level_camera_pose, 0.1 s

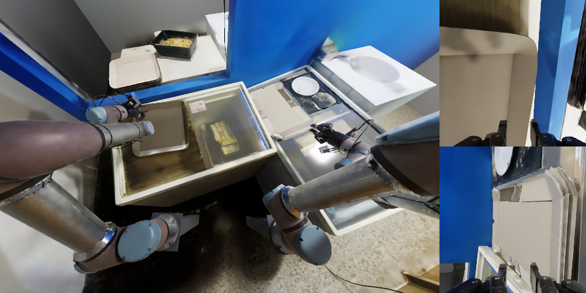R 561 624 446, -40 39 83, 23 92 -32, 30. L -514 613 605, 15 63 76, -20 -74 65, 30. Camera 749, -1 89 46, 100 1 0
R640656361460539583523592468030 L372653401515563576480426565030

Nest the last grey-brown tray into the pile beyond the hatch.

L382662378518564575483427566030
